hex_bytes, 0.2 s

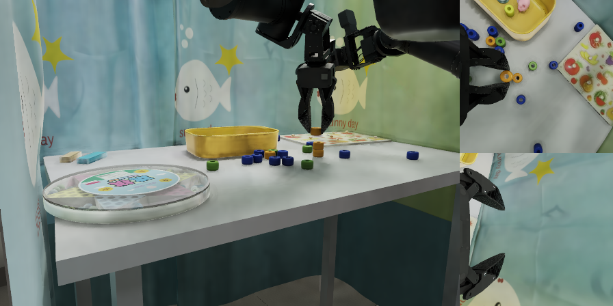R 247 -25 1254, -61 29 73, 77 1 64, 92. L 218 118 923, 9 97 23, 91 1 -41, 26. Camera 194, 0 19 98, 100 0 0

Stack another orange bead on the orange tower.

80080080080080080000080A814810800800800CD7
